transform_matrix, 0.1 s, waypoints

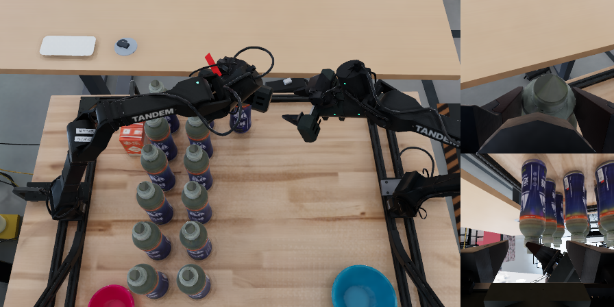R 204 -146 238, 36 77 -53, -90 43 1, 76. L 278 -19 233, 75 -30 -59, -37 -93 1, 39. Camera -293 4 1018, 42 1 -91, -1 -100 -1
right matrix: -0.236 -0.903 0.359 0.204 -0.472 0.430 0.770 -0.146 -0.850 0.013 -0.527 0.238; gripper: 0.076
left matrix: 0.549 -0.366 0.752 0.278 -0.211 -0.931 -0.299 -0.019 0.809 0.005 -0.588 0.233; gripper: 0.039

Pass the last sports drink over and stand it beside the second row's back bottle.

right matrix: -0.232 -0.906 0.353 0.204 -0.480 0.423 0.769 -0.146 -0.846 0.009 -0.533 0.237; gripper: 0.077
left matrix: 0.544 -0.281 0.791 0.281 -0.152 -0.960 -0.236 -0.007 0.826 0.008 -0.564 0.232; gripper: 0.000
